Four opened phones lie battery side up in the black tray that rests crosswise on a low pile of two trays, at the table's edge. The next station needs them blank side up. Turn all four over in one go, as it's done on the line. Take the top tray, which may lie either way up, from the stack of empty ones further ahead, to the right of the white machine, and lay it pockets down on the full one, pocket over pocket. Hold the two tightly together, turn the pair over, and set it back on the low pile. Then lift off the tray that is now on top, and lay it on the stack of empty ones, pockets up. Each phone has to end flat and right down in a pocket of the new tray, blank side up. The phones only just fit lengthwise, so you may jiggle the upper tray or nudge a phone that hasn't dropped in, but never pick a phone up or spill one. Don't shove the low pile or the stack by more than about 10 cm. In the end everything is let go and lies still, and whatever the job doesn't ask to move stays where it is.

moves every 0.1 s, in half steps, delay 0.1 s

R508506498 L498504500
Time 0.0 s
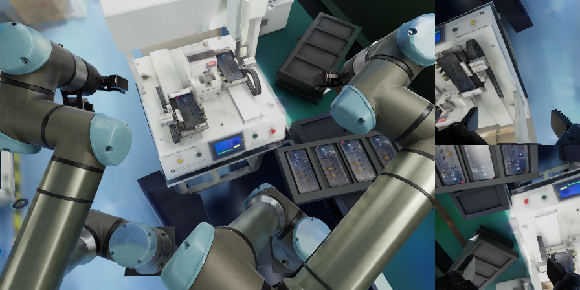C563 R582639368500588547400501498088 L427639364500588548400501498088

R516512496498500498500 L496508501497498503500
R535530490493500495500 L488518501493496506500
R548542487490500492500 L484524500490494510500
R572566476485500489500 L475532497489492513500
R583578469483500487500 L472538496487490515500
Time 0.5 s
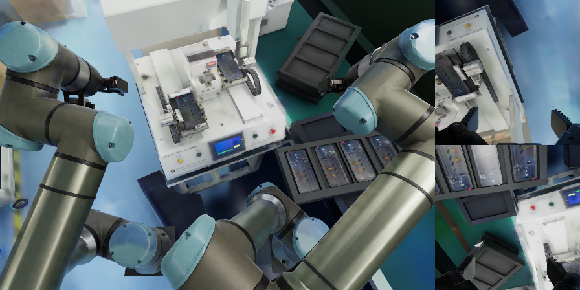C563 R588644366503590543400504498088 L424642364495590544400497495088

R594592454479500488500 L468542495486488518500
R595596448477500489500 L468540495484488520500
R590596437477498491500 L468536495484490522500
R584596434475498491500 L466534495484490522500
R576594428476496495500 L468530495486492522500
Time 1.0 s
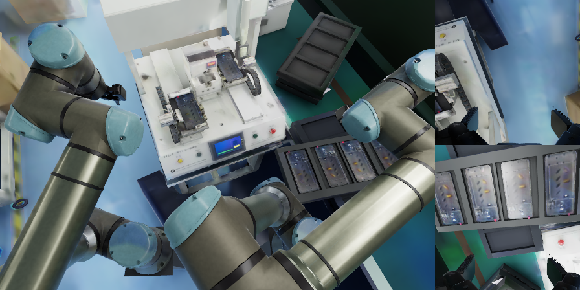C563 R608665355511596527401512496088 L417651363478592532403481488088

R571594425474496495500 L466530493486492522500
R563590416475496499500 L468526493488494521500
R556590414475496499500 L466522493489492523500
R545586410476496501500 L468520495489494523500
R541586409476494501500 L469518497489494523500
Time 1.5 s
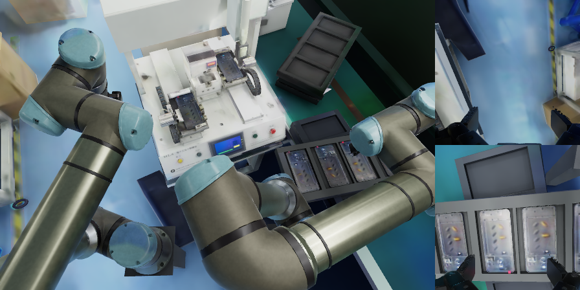C563 R623685337512599509401513490088 L410657362461589521408463485088

R530582405477494505500 L470514496489496523500
R526582404477494507500 L470512496489496525500
R514576407477494509500 L471508498491498525500
R509572412479494509500 L471508500493498522500
R500558426483494508500 L478504501494498520500
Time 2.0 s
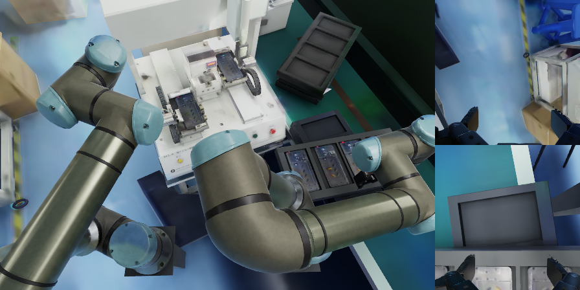C563 R628703316508599491402506483088 L403659361444582513417446486088

R499548439485496507500 L482504502494500518500
R497528460491496506500 L490500502496500511500
R498520474495498503500 L492500502497500507500
R497508488
R499504496
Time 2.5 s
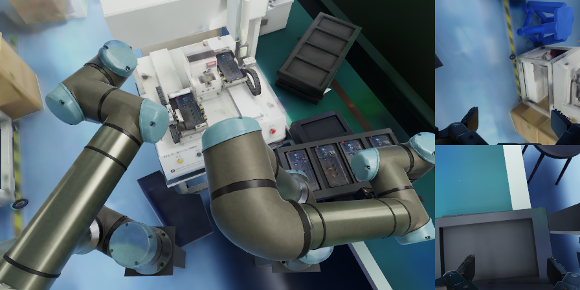C563 R628712305503599483402500480088 L399660361436576510423437488088

hold
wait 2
R501510504 L498500500
R504520509 L496500499501500504500
R505544521 L492500500500500508500
R507560529 L487500497501500512500
